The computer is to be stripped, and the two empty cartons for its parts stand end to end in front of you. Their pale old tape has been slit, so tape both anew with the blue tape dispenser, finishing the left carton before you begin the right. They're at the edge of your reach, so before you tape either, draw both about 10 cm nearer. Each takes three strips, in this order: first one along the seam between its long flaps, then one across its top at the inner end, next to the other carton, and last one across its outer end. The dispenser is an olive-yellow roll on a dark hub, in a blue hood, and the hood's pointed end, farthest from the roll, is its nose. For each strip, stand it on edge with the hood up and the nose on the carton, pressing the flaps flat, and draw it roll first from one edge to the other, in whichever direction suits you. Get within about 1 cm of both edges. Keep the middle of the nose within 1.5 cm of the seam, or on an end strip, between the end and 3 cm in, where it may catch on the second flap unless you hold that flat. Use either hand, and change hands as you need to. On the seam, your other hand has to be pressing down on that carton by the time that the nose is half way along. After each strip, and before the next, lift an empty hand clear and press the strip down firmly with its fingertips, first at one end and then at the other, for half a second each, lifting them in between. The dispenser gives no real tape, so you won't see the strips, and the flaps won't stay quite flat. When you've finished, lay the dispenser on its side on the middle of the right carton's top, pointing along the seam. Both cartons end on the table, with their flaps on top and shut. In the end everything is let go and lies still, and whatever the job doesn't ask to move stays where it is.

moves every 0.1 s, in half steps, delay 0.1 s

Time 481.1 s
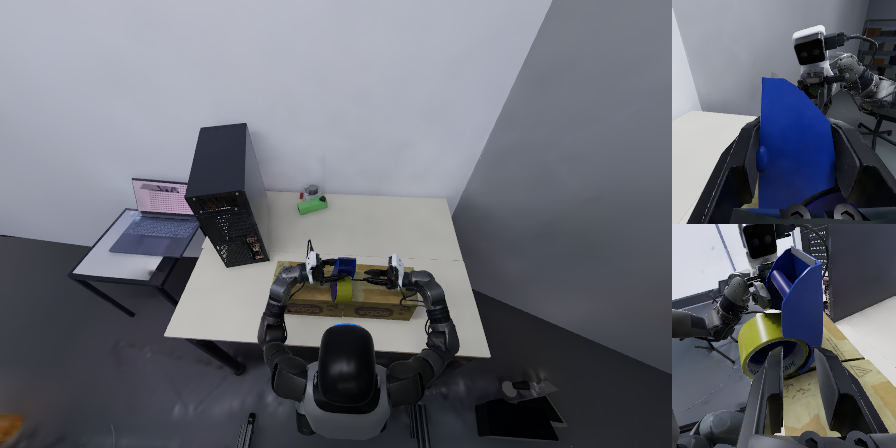C550 R525699356403514521523515596009e577704310 L508691363598494521522515404045e447715319

R530524520523536458500 L471490529589464543490
R516542535514534453500 L472508532585468552490
R509558547506534450500 L474520533582472558490
R502574557499534446500 L473526535580474561490
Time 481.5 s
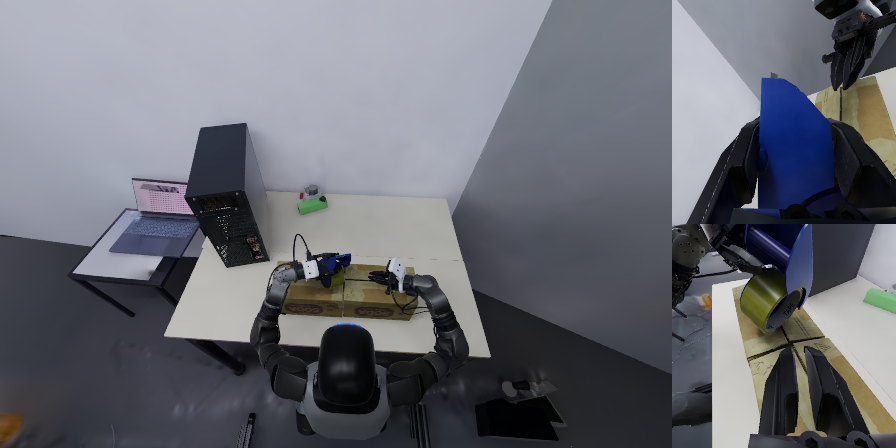C550 R528703360415534540541496591005e579701309 L502691369592506538525566429045e443712317

R499584560496534444500 L473530538579476563490
R498590562494536443500 L474532536577476566490
R502592564492536442500 L479534532573478569490
R510566543493526461500 L486536524569482576490
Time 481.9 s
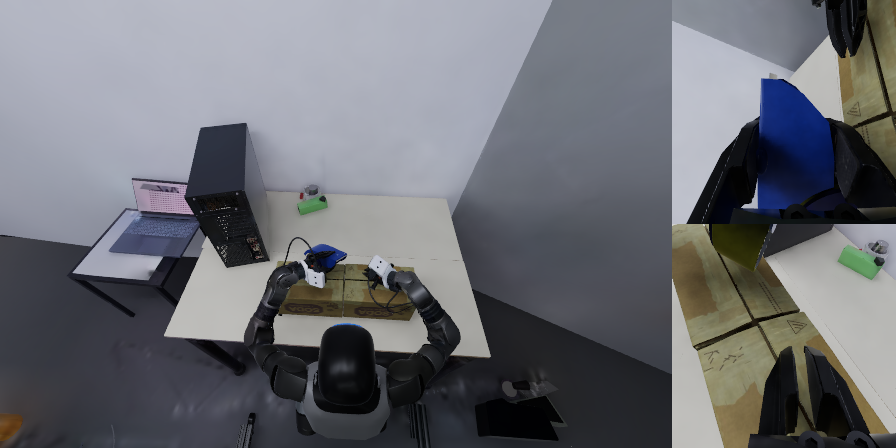C550 R524715369439560552552480583005e573698316 L496697377579521557494596473045e439709316

R520540526494518478500 L492536518566486578490
R521518512498510492500 L496536514563486581490
R514508508499506497500 L500536512561484582490
R511506509 L512540500560480584490
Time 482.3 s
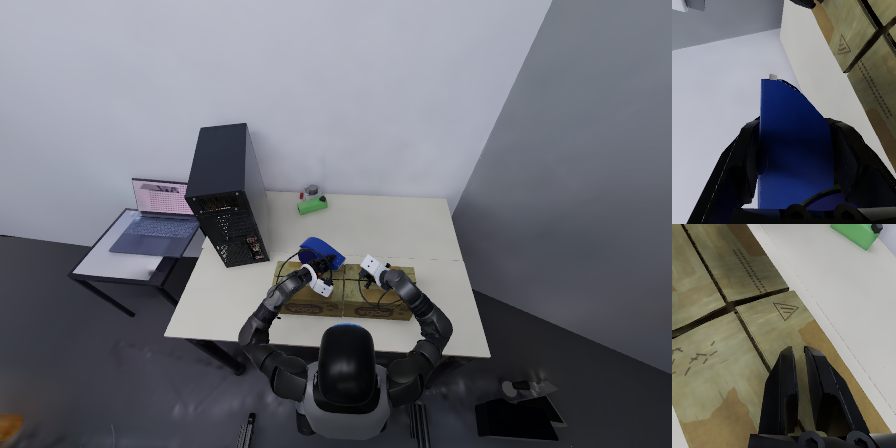C550 R525718370445564553554478581005e570698319 L496702379564532569454589502045e438708316

R509504508 L518542490557474585490
R508504507 L530544476556470582490
R503502502 L537544468556466582490
L522524478540476551490
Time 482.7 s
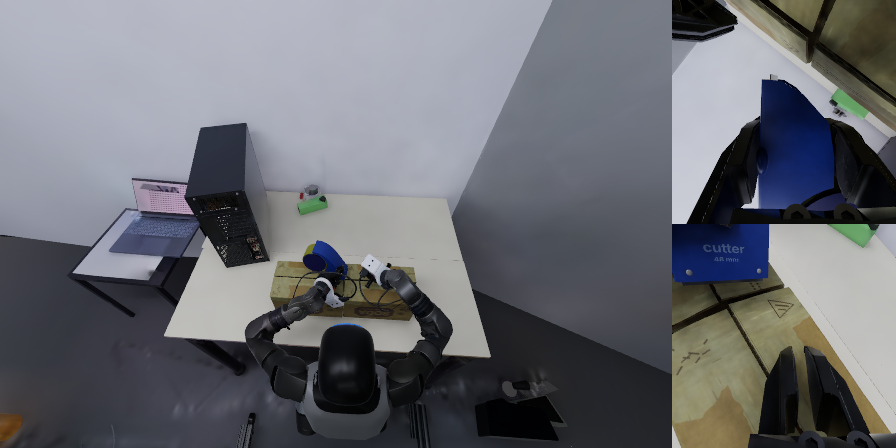C550 R526718371447565555555478580005e570698319 L501711375536535587415551514045e443710319

L505502491524486523490
L489492503511492504490
L496490502507498500490
L501490503505500499490
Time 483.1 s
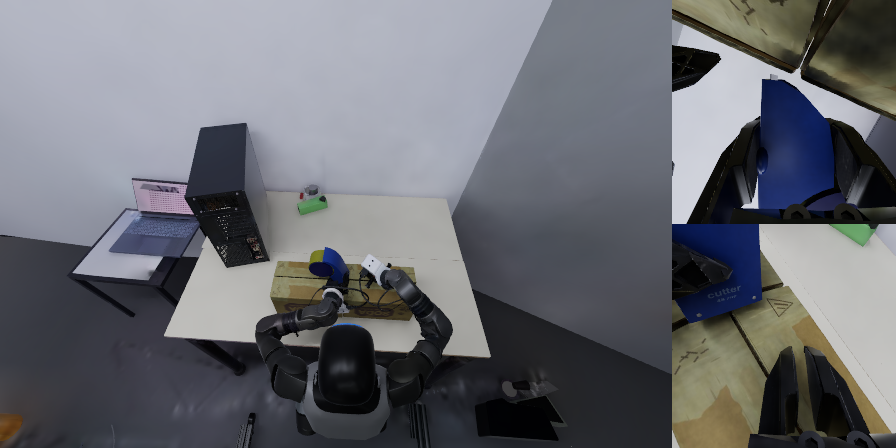C550 R526718371447565554555478580005e570698319 L501712373527531591409540514045e447712321

L499492502
L499492502
L499494502
hold
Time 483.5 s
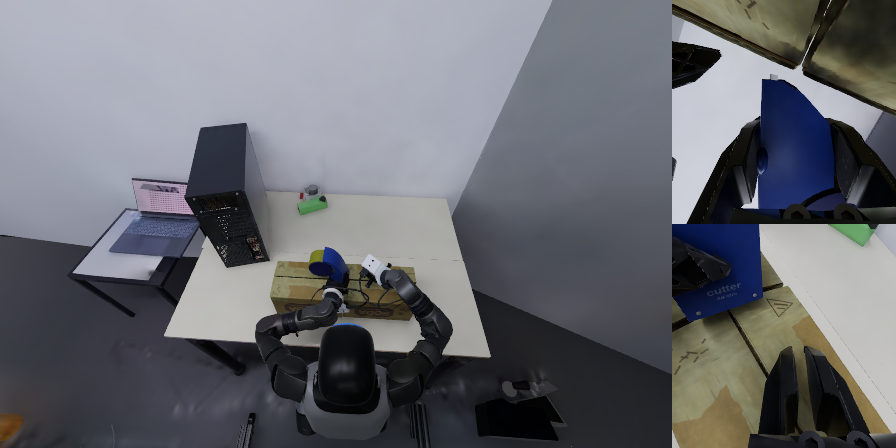C550 R526718371447565555555478580005e570698319 L501711373527529592409540514045e447712321

hold
hold
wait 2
L490516497
L482530492
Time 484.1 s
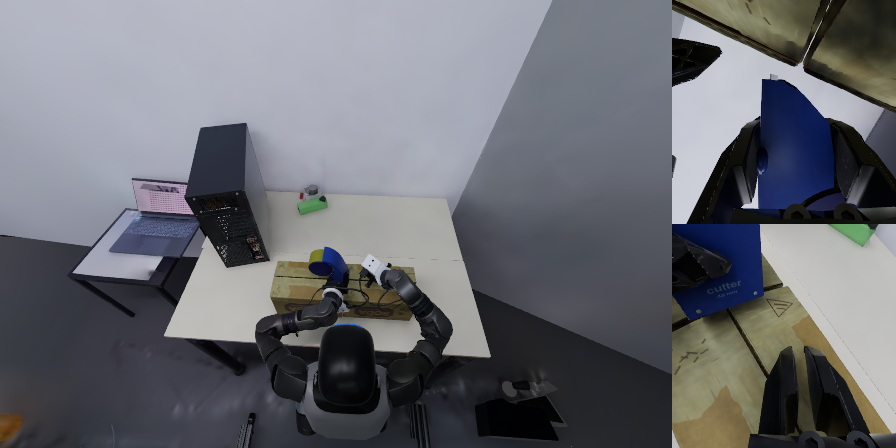C550 R526718371446564555555478580005e570698319 L501711373528529592410540514045e447713320

L485532494
L498524496
L504524498
L501528498
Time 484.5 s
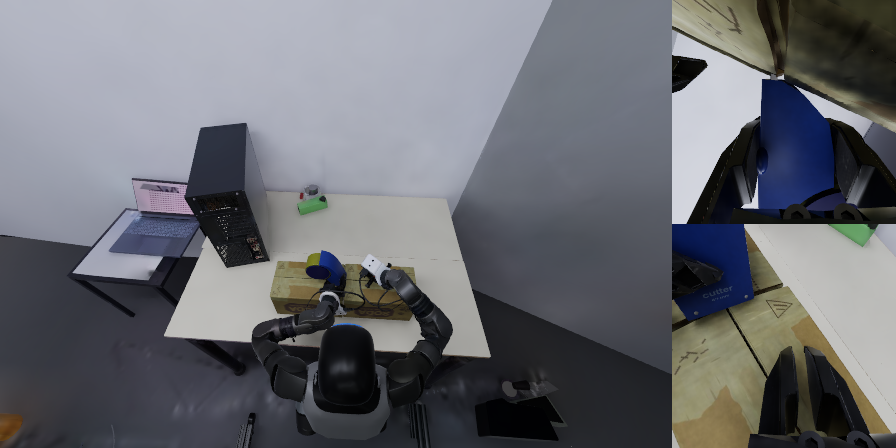C550 R526718371446564555555478580005e570698319 L499716373527528592410541514045e445715317

L501522498
L501516498
L501514498
L502514497
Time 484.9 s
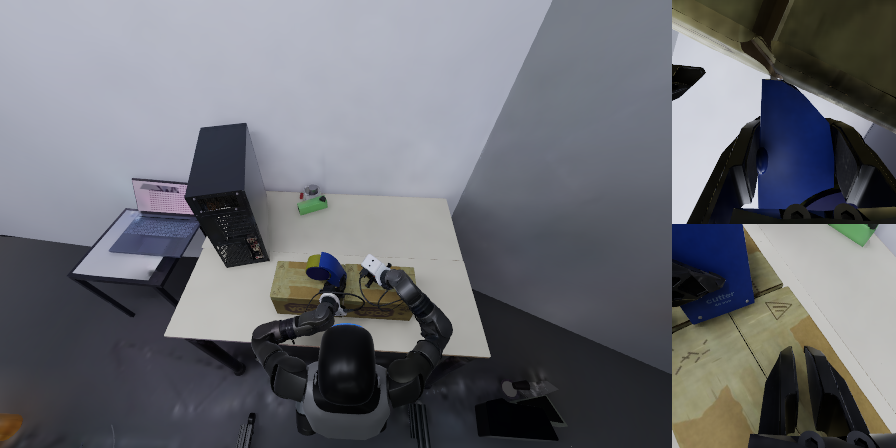C550 R526718371446564555555478580005e570698319 L499717373528527592410541515045e445716316

L502514497
L502514497
L501514498
L501512498
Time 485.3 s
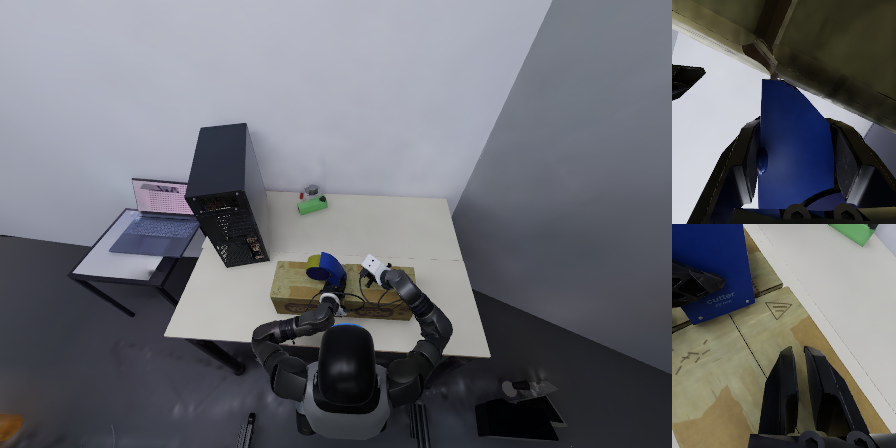C550 R526718371446564555555478580005e570698319 L499717373527527592410541515045e445716316

R479492497 L493512500
R457486494 L485512503
R441488493 L467512504496498502490
R441496498 L454510503496494502490
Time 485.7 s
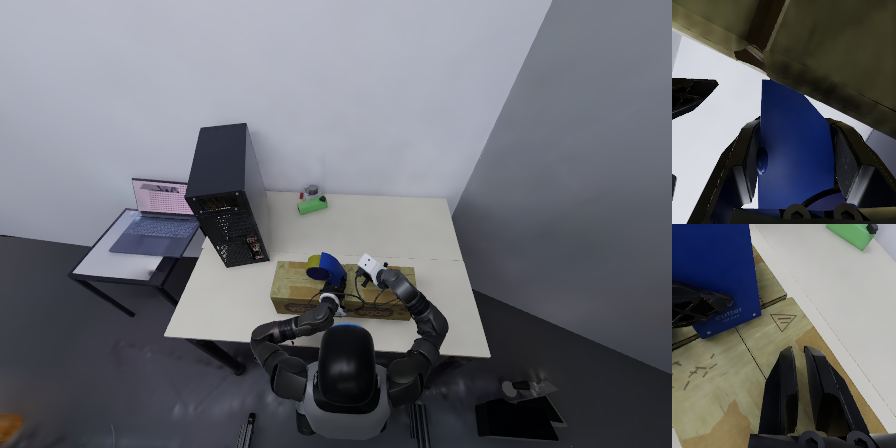C550 R520716371446564555556478580005e566699322 L498717373530526592411542518045e443715315

R439506501 L441510505496492502490
R437512505 L442510503496494502490
R441522505 L440510504496494502490
R450528506e468504511 L441508502496494502490
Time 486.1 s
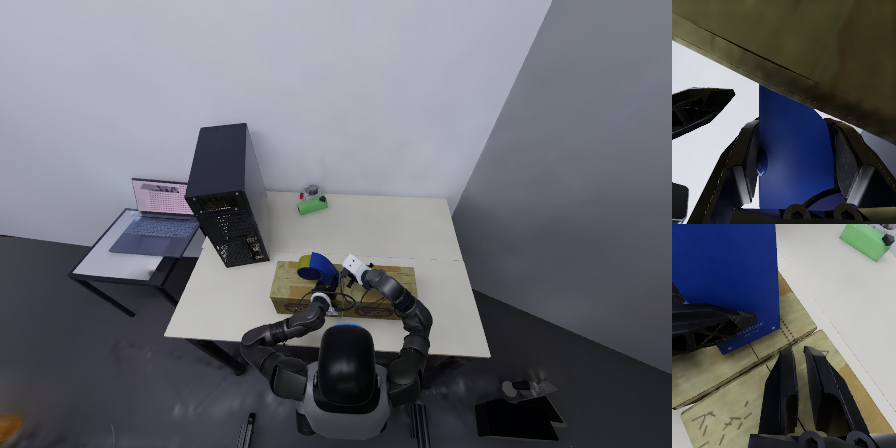C550 R508718371445564554555479581005e558701326 L489717374528526593410541515045e437712310

R468536507e486506504 L441508502496494502490
R475544499 L441508502495494501490
R490552489 L441508502495494501490
R505560480 L440508504495494501490
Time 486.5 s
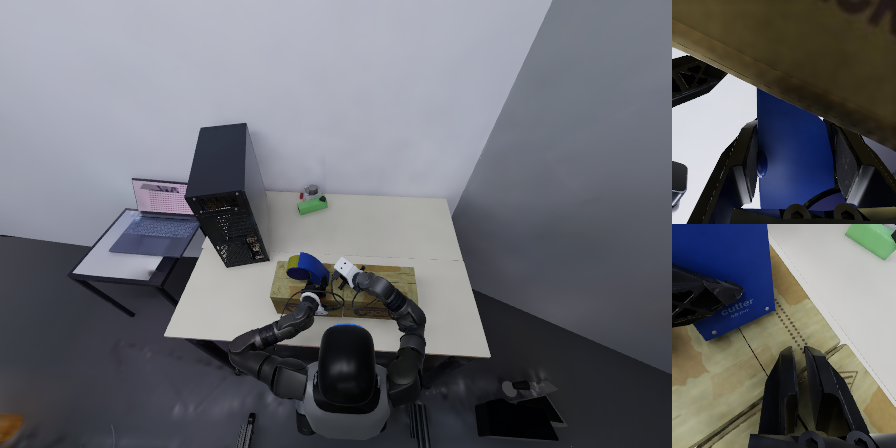C550 R503724372446562556557478579005e555703326 L480718374526526593410541514045e431707305

R510554478499498495500 L435506504496494502490
R512550479492500490500 L432506504497492501490
R512548479487500487500 L430506505497492501490
R512548479484498488500 L430506505497494501490
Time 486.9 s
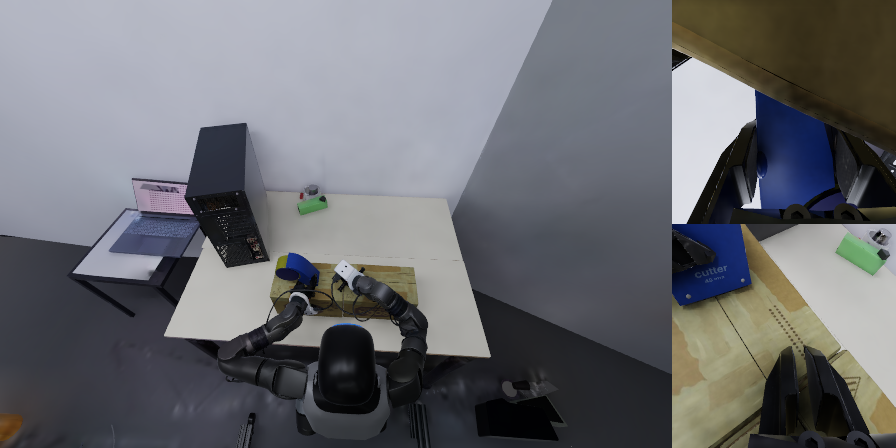C550 R503724372444556561558474577005e557706325 L471718374526526593410542513045e427701299

R512548479484498488500 L427504506496494502490
R511548481484498488500 L429504507496494502490
R513548482484500488500 L429504507496494502490
R513548482484500488500e508498498 L429506507497494501490
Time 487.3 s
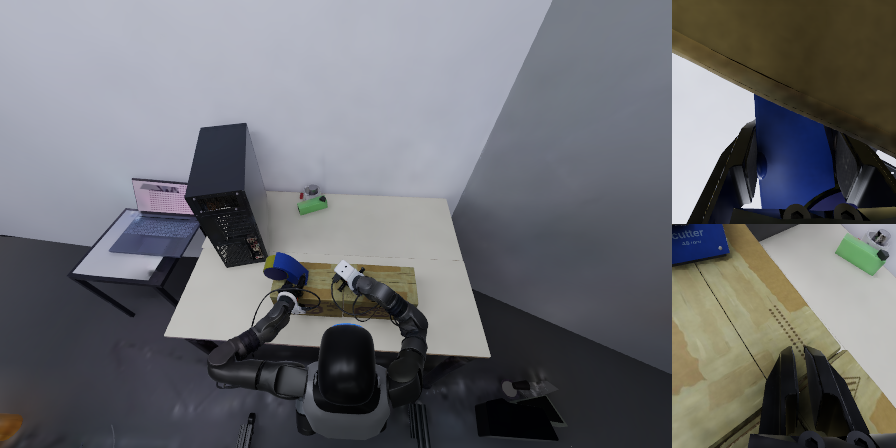C550 R503724372444556561558474577005e557706325 L461718375525526593410541513045e425693294

R511548481484500488500e508496498 L426506507497494501490
R512548479484500488500 L424506506497494501490
R513548482484500488500 L423506505496494502490
R513548482485498489500 L424506504496494502490
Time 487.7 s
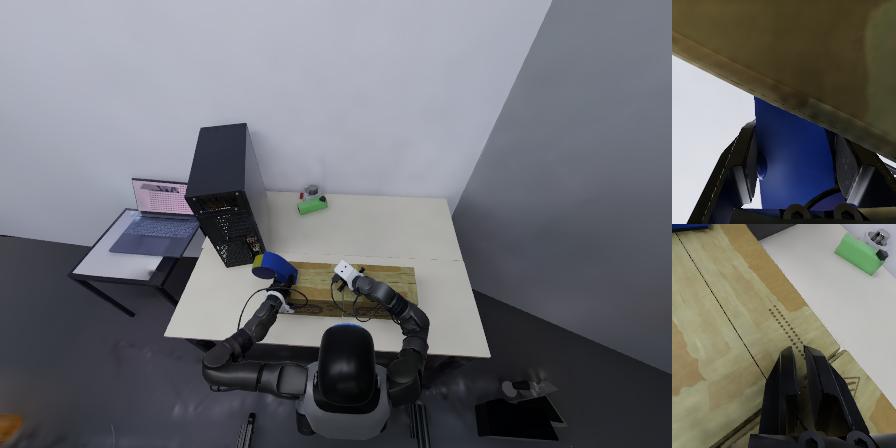C550 R503724372444556561558473577005e558705325 L449718375526526593410542513045e425687291

R513548482484498488500 L425506505495494501490
R513548482483500490500 L430506505495492501490
R514548480484500488500 L442508503495492501490
R514548480484500488500 L451508501496494502490
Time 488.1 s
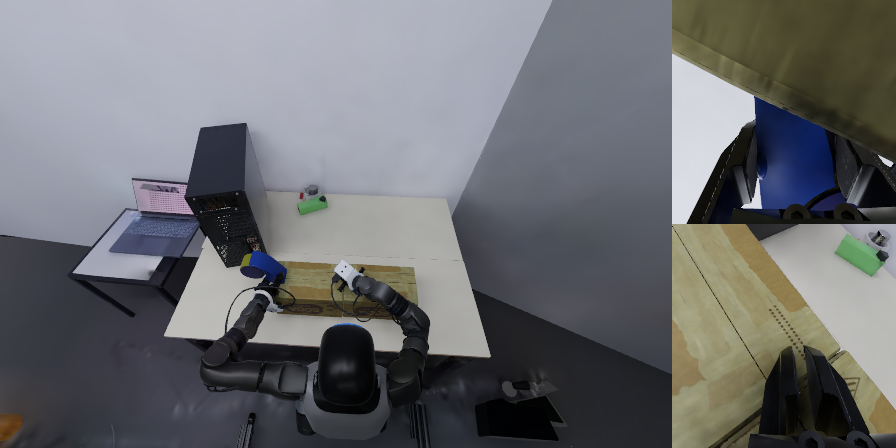C550 R503724372444556561557473577005e558705325 L441718376525526593410542513045e425684291

R512548479484500488500 L455508501496494502490
R514548480484500488500 L456508500495494504490
R514548480483500490500 L459508499495492504490
R512550479483500490500 L468508500495494504490
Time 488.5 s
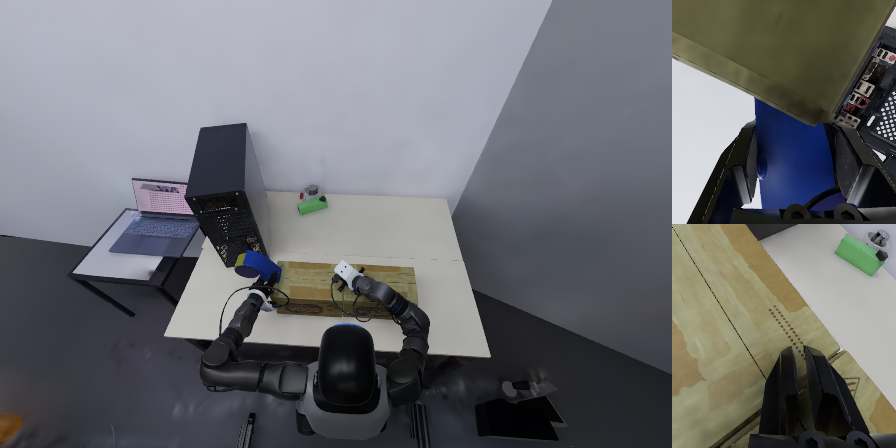C550 R503724372444556561558473577005e558705325 L437718376526526593410542513045e425683290

R514548480483500490500 L468508500495494504490
R512550479484498488500 L466508499495494504490
R512550479484498488500 L466508499496494502490
R514548480484500488500 L466508499495492501490
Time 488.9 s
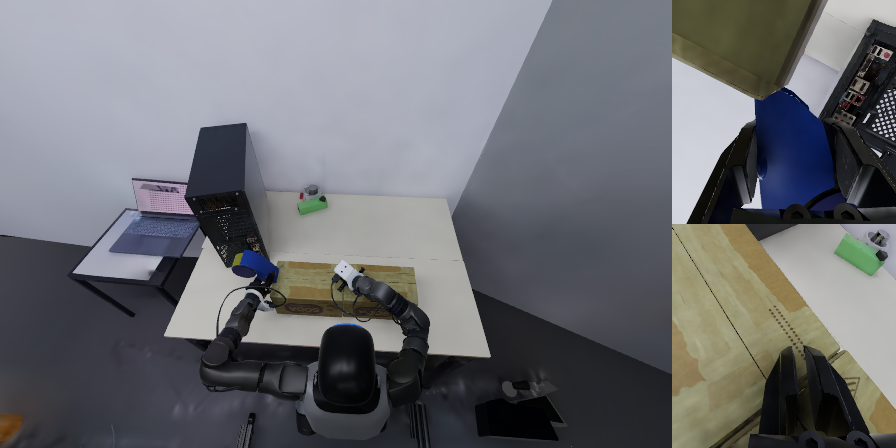C550 R503724372444556561558473577005e558705325 L435718377526526593410542514045e425683290

R514548480484500488500 L470508499495492501490
R514548480484500488500 L480506498496494502490
R514548480484500488500 L489502498
R514548480484500488500 L491502499
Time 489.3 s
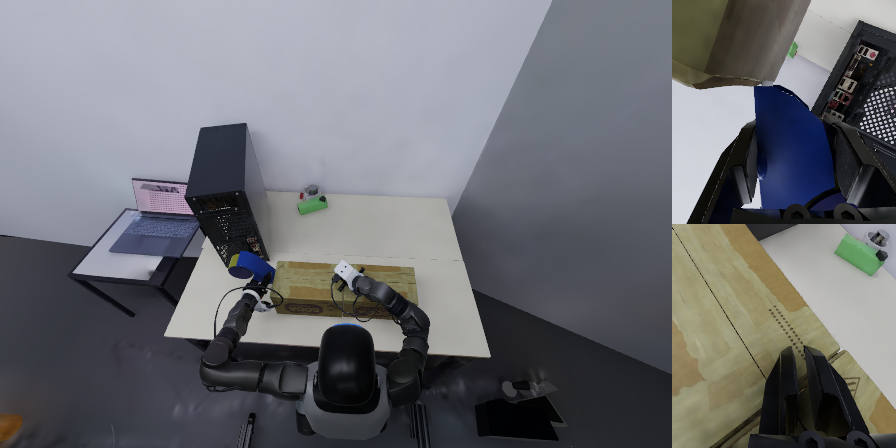C550 R503724372444556561558473577005e558705325 L431721376522530593410542508045e425683290

R514548480484498488500 L494488503
R514550480484498488500 L494482506
R514548480483498490500 L494482506
R513548482483500490500 L496484507
